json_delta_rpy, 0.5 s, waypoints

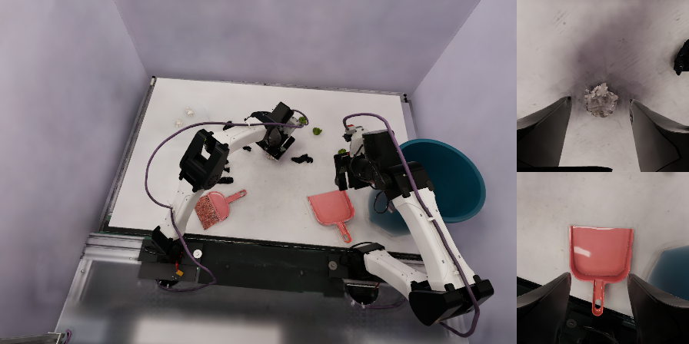R 219 -220 215, 54 22 -82, 35 -94 -2, 56. L 407 1 22, 32 -23 -92, -61 -79 -1, 60. Camera -161 19 947, 46 3 -89, 8 -100 1

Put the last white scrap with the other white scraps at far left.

{"right": {"position": {"x": -0.4, "y": 0.2, "z": 0.5}, "rotation": {"roll": 0.0, "pitch": 0.1, "yaw": 0.1}, "grip": 0.68}, "left": {"position": {"x": 2.2, "y": -1.8, "z": 6.0}, "rotation": {"roll": -0.5, "pitch": -0.7, "yaw": 0.2}, "grip": 0.70}}
